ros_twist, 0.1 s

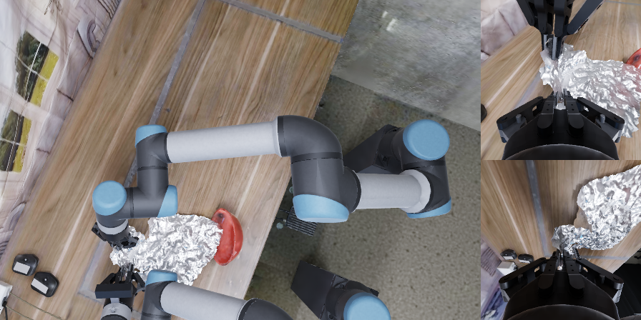R 690 316 144, -1 42 -91, -100 -2 0, 8. L 650 378 83, 26 -59 -76, -92 -39 -2, 12. Camera 383 168 1511, 5 -14 -99, -93 -36 0

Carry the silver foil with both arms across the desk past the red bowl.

right_twist: {linear: {x: 0.005, y: 0.022, z: -0.009}, angular: {x: 0.00, y: 0.00, z: 0.00}}
right_gripper: {position: 0.000}
left_twist: {linear: {x: 0.003, y: 0.027, z: -0.005}, angular: {x: 0.00, y: 0.00, z: 0.00}}
left_gripper: {position: 0.000}
